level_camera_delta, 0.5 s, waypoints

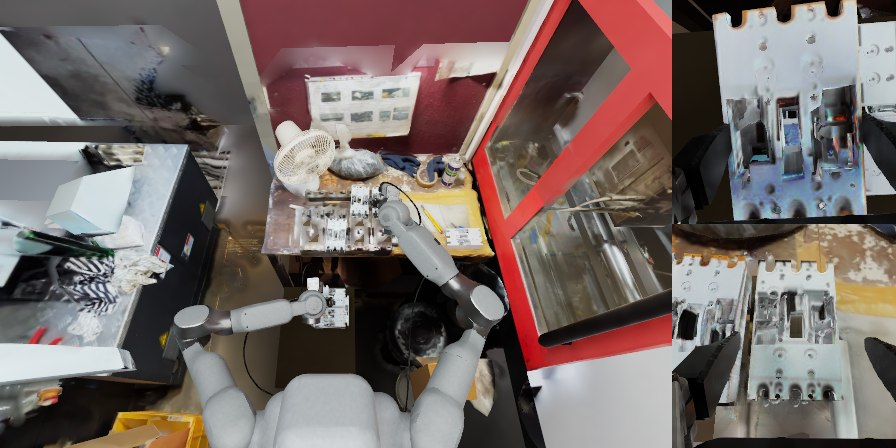R 166 1083 711, 4 76 65, 100 -2 -4, 82. L -98 1315 367, 0 96 27, 100 0 -1, 74. Camera 1229, -2 87 49, 100 2 0

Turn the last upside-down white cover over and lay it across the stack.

R502560531499501500499 L497532499500500500495
